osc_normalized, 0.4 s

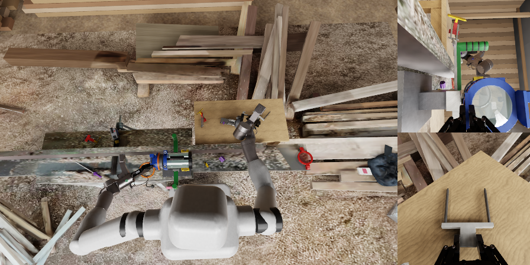R 561 -371 79, 54 -51 -67, -68 -73 1, 26. L 292 246 125, 50 -87 0, 0 0 100, 5. Camera 55 -8 1349, 32 0 -95, -3 -100 -1

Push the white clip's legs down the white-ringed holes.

[-0.114, -0.074, 0.317, -0.318, -0.128, 0.058, 0.99, 0.000, 0.000, 0.000, 0.000, 0.000, 0.000, 1.00]
